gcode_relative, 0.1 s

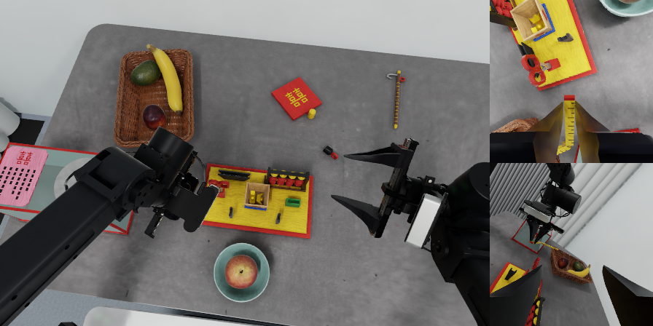R 336 -141 281, 16 99 -2, 76 -11 65, 69. L 313 143 146, 21 -16 -96, -89 38 -26, 11. Camera 144 5 765, 38 4 -92, 11 -99 0

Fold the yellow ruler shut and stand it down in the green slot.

T1 G91 G1 X0.1 Y-0.4 Z-0.1 A0.0 B0.2 C0.0 S69.6
T2 G91 G1 X2.5 Y-4.0 Z1.5 A-2.0 B0.5 C3.7 S0.0
